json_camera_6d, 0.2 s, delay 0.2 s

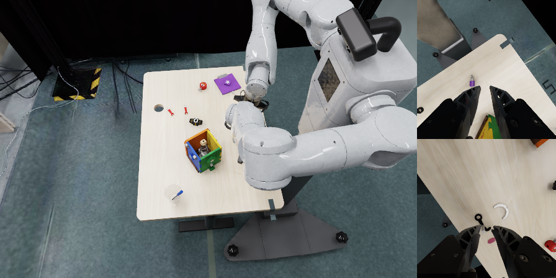R 178 -127 1226, -6 39 92, -94 -34 8, 27. L 167 82 1052, 22 60 77, -50 74 -44, 17. Camera 1071, 0 -50 -86
{"right": {"position": [0.178, -0.127, 1.226], "rotation": [-0.342, 0.855, -0.390, -0.937, -0.339, 0.080], "gripper": 0.027}, "left": {"position": [0.167, 0.082, 1.052], "rotation": [0.838, 0.287, -0.464, -0.500, 0.745, -0.442], "gripper": 0.017}}

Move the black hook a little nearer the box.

{"right": {"position": [0.181, -0.133, 1.232], "rotation": [-0.318, 0.900, -0.299, -0.948, -0.293, 0.127], "gripper": 0.026}, "left": {"position": [0.168, 0.083, 1.053], "rotation": [0.837, 0.287, -0.466, -0.501, 0.745, -0.441], "gripper": 0.017}}
